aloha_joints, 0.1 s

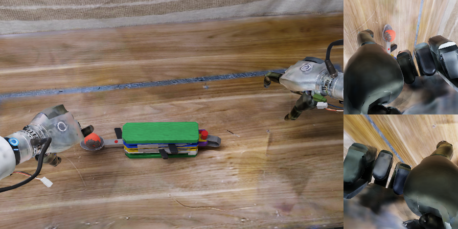R joints -52 -66 6 -111 -31 14 32, 541 -310 140, 20 6 -98, -94 -28 -21, 83, tips -22 -113 247, -20 -212 248, 5 -144 145, 30 -140 147, 46 -147 132. L joints 46 84 19 -125 54 -16 -14, 496 209 143, 44 22 -87, 67 -72 16, 72, tips -55 125 237, -53 208 234, -22 150 141, 1 149 140, 15 160 128. Camera 29 42 881, 57 -9 -82, -15 -99 0
[0.797, 1.460, 0.327, -2.183, 0.940, -0.278, -0.252, 0.76, -0.055, 0.125, 0.237, -0.053, 0.208, 0.234, -0.022, 0.150, 0.141, 0.001, 0.149, 0.140, 0.015, 0.160, 0.128, -0.913, -1.153, 0.099, -1.939, -0.541, 0.251, 0.553, 0.87, -0.022, -0.113, 0.247, -0.020, -0.212, 0.248, 0.005, -0.144, 0.145, 0.030, -0.140, 0.147, 0.046, -0.147, 0.132]

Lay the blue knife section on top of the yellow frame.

[1.057, 1.547, 0.073, -2.115, 0.761, -0.238, -0.173, 0.87, -0.056, 0.121, 0.237, -0.055, 0.213, 0.233, -0.022, 0.150, 0.141, 0.001, 0.149, 0.140, 0.015, 0.160, 0.128, -0.913, -1.153, 0.099, -1.939, -0.541, 0.251, 0.553, 0.90, -0.022, -0.114, 0.247, -0.020, -0.212, 0.248, 0.005, -0.144, 0.145, 0.030, -0.140, 0.147, 0.046, -0.147, 0.132]
